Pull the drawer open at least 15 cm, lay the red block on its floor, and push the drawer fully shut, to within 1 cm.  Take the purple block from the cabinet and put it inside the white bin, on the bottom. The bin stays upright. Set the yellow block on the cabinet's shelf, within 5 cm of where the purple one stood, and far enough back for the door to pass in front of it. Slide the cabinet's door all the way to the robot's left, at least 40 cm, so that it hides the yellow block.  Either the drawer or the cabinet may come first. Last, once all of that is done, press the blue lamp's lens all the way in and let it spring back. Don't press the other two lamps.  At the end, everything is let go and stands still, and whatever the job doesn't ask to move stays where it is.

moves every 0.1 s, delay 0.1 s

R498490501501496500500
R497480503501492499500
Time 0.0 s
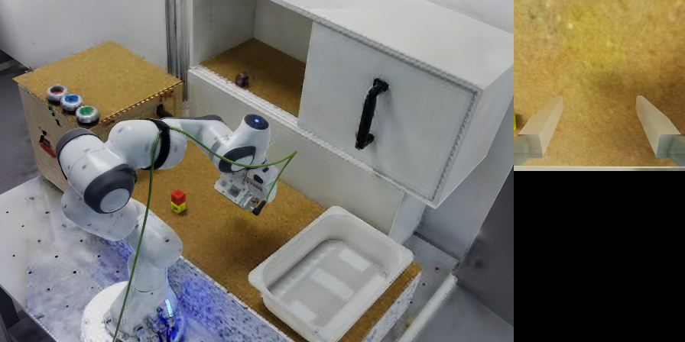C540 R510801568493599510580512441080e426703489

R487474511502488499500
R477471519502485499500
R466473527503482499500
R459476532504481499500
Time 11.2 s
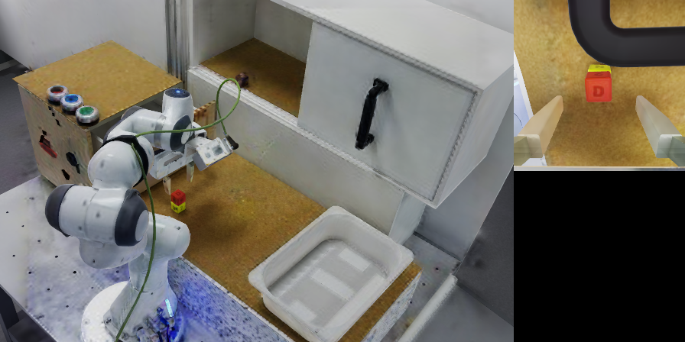C540 R461796579499600498568502573080e432715465

hold
hold
hold
hold
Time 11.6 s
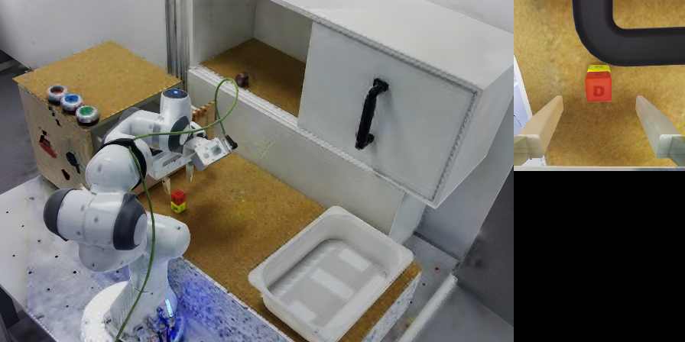C540 R461795579500600500568500573080e431716464

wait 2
R499509501
R499518500
R499517500
R499519500
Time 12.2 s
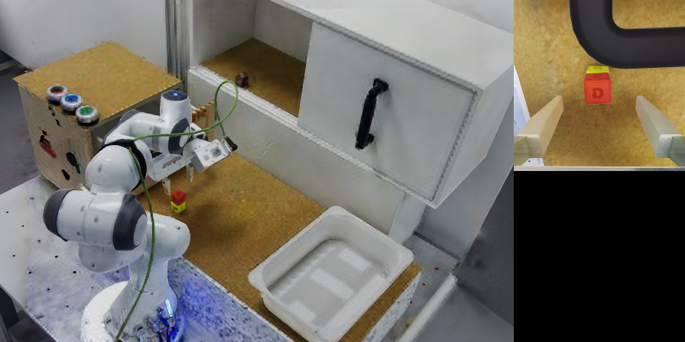C540 R461799579500600501568499573080e431716464

R499518500
R499517501
R499516501
R499512502
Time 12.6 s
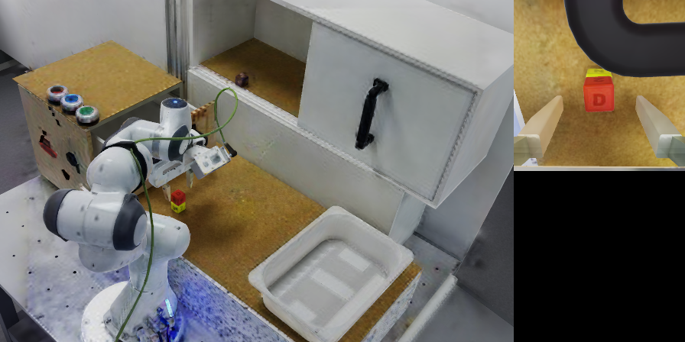C540 R461803579501600501569499573080e431716464

R499511502
R499510503
R499511503
R499512503
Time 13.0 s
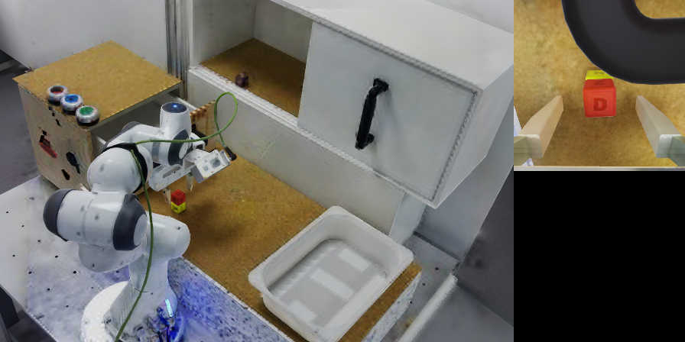C540 R461806579501600502569498573080e431716464

R499511503
R499508503
R499506503497500501500
R499504503497500501500
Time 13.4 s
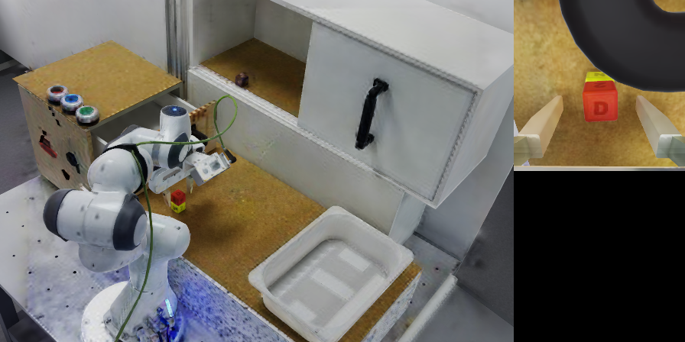C540 R461808578501600502569498573080e431716464

R499504504497500501500
R499503504497500501500
R499503504497500501500
R499504504497500501500
R499504504497499501500
R499504504497499501500
R499504503497499501500
R499504503497499501500
R499504503497499501500
R499503504497499501500
R499503504497499501500
R499503504497499501500
R499502504
R500502504
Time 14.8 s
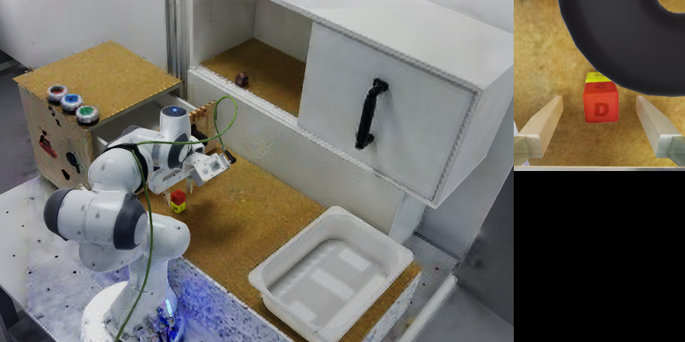C540 R461808578501600502569498573080e432716464

R500501504
R500500503
R500499503
R500498503
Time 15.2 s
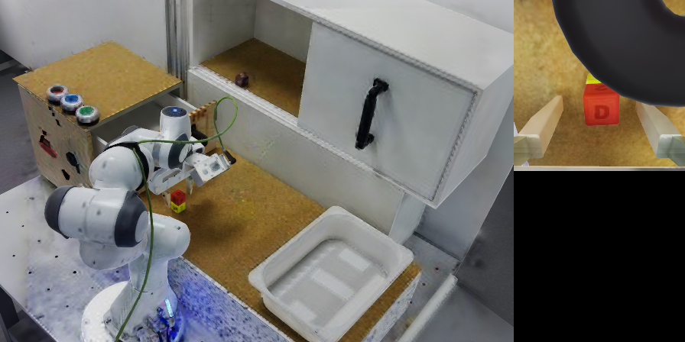C540 R461809578501600501568499573080e432715465

R500498504
R500498504
R500498504
R500498503
R500499503498500501460
R500499503498500501460
R500499502499500501460
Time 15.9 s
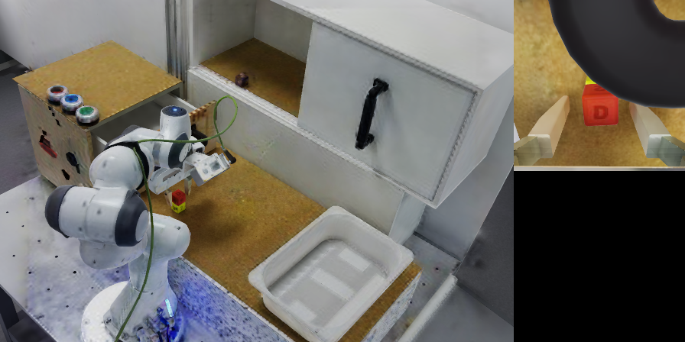C540 R461809579501600501568499573046e432715465

R500499502499500501460
R500499502499500501466
R500499502499500501466
R500499502499500501467
